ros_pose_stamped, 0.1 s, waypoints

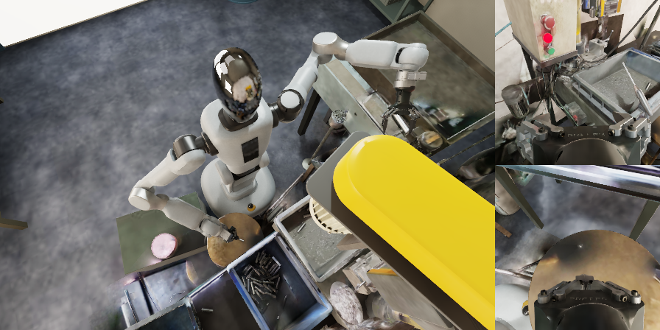R 319 -189 -308, 33 33 -89, 51 -85 -13, 0. L 295 582 293, 71 -39 -58, -49 -87 -2, 102. Camera 449 -196 1212, -32 16 -93, 45 89 0
right_pose: {position: {x: 0.3194, y: -0.1894, z: -0.3078}, orientation: {x: -0.940, y: -0.243, z: -0.205, w: 0.123}}
right_gripper: {position: 0.0000}
left_pose: {position: {x: 0.2954, y: 0.5823, z: 0.2931}, orientation: {x: 0.858, y: -0.232, z: 0.446, w: 0.107}}
left_gripper: {position: 0.1018}

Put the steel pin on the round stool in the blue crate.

right_pose: {position: {x: 0.3027, y: -0.2005, z: -0.3958}, orientation: {x: -0.932, y: -0.313, z: -0.168, w: 0.072}}
right_gripper: {position: 0.0350}
